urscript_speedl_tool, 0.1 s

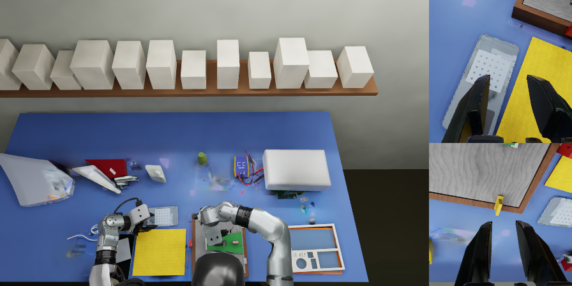R -40 997 223, -13 98 18, -96 -8 -28, 23. L -230 1019 214, 67 72 21, 37 -7 -93, 37. Camera 1095, -1 89 46, 100 1 0

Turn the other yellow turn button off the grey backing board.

speedl(in_tool([0.007, 0.008, 0.050, 0.24, -0.07, 0.26]), a=5) # right
rq_move(179) # right
speedl(in_tool([0.001, 0.007, 0.003, 0.01, -0.04, 0.00]), a=5) # left
rq_move(143) # left
